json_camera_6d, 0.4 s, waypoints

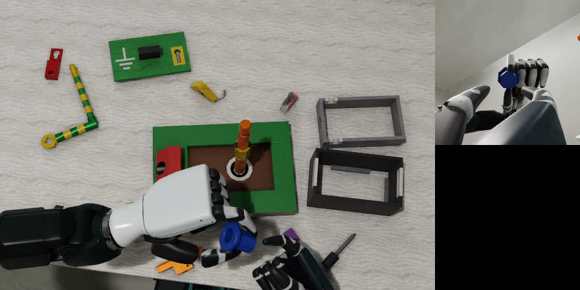R 72 152 803, -63 -50 -60, -13 -69 71, 40, tips -6 62 201, 1 117 198, -12 80 139, -35 88 135, -57 99 133. L 39 129 780, 81 52 28, 59 -67 -46, 26, tips -15 84 185, -7 163 173, 5 111 123, 28 117 119, 51 127 115. Camera 1006, 0 -33 -94
{"right": {"position": [0.072, 0.152, 0.803], "rotation": [0.768, -0.524, -0.368, -0.131, -0.691, 0.711], "gripper": 0.040, "thumb": [-0.006, 0.062, 0.201], "index": [0.001, 0.117, 0.198], "middle": [-0.012, 0.080, 0.139], "ring": [-0.035, 0.088, 0.135], "little": [-0.057, 0.099, 0.133]}, "left": {"position": [0.039, 0.129, 0.780], "rotation": [0.051, -0.533, 0.845, 0.587, -0.668, -0.457], "gripper": 0.026, "thumb": [-0.015, 0.084, 0.185], "index": [-0.007, 0.163, 0.173], "middle": [0.005, 0.111, 0.123], "ring": [0.028, 0.117, 0.119], "little": [0.051, 0.127, 0.115]}}

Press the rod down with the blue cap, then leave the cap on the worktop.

{"right": {"position": [0.052, 0.137, 0.786], "rotation": [0.782, -0.526, -0.334, -0.145, -0.676, 0.723], "gripper": 0.047, "thumb": [-0.006, 0.063, 0.201], "index": [0.001, 0.117, 0.198], "middle": [-0.012, 0.080, 0.138], "ring": [-0.035, 0.088, 0.135], "little": [-0.057, 0.099, 0.133]}, "left": {"position": [0.039, 0.128, 0.781], "rotation": [0.050, -0.532, 0.845, 0.588, -0.668, -0.456], "gripper": 0.000, "thumb": [-0.015, 0.084, 0.185], "index": [-0.007, 0.163, 0.173], "middle": [0.005, 0.111, 0.123], "ring": [0.028, 0.117, 0.119], "little": [0.051, 0.127, 0.115]}}
